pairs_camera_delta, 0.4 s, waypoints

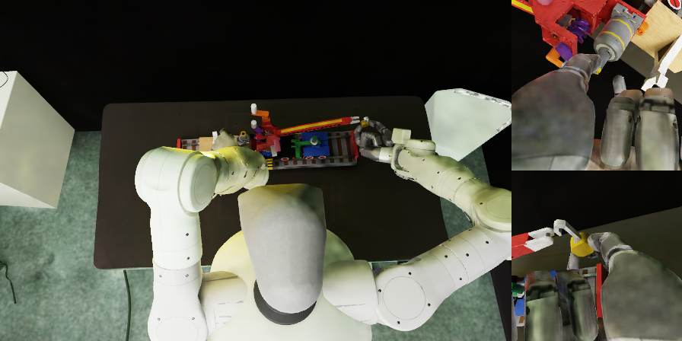R 353 -147 1253, -20 -85 49, 88 -38 -30, 21, tips -30 -82 197, -27 -109 198, -15 -76 99, 4 -80 92, 22 -87 79. L -53 -91 1190, 30 -13 94, -91 -33 25, 28, tips -34 86 195, -32 121 194, -12 79 97, 5 80 91, 24 86 80. Camera 1301, -1 -32 -95

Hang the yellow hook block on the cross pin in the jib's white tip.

R: position x=-5 y=-2 z=-1 rotation rx=-1.1 ry=-2.6 rz=+2.7 grip=-15 index index_x=+0 index_y=+1 index_z=+0 middle middle_x=+0 middle_y=+0 middle_z=+0 ring ring_x=+0 ring_y=+0 ring_z=+0 | L: position x=+0 y=+0 z=+0 rotation rx=+0.0 ry=+0.0 rz=+0.0 grip=+2 thumb thumb_x=+0 thumb_y=+0 thumb_z=+0 index index_x=+0 index_y=-1 index_z=+0 middle middle_x=+0 middle_y=+0 middle_z=+0
